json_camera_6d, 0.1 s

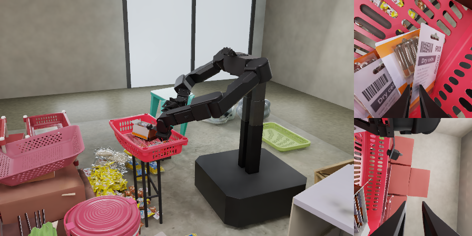R -82 -56 1923, -64 19 -75, 17 -91 -38, 23. L -71 141 1824, 1 80 61, 39 -56 73, 13. Camera 797, 0 -94 -34
{"right": {"position": [-0.082, -0.056, 1.923], "rotation": [0.750, 0.375, -0.545, 0.174, -0.907, -0.385], "gripper": 0.023}, "left": {"position": [-0.071, 0.141, 1.824], "rotation": [-0.920, -0.229, 0.319, 0.393, -0.561, 0.729], "gripper": 0.013}}

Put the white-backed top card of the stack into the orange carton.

{"right": {"position": [-0.082, -0.056, 1.923], "rotation": [0.750, 0.375, -0.545, 0.174, -0.907, -0.385], "gripper": 0.024}, "left": {"position": [-0.070, 0.133, 1.817], "rotation": [-0.927, -0.220, 0.305, 0.376, -0.559, 0.739], "gripper": 0.000}}
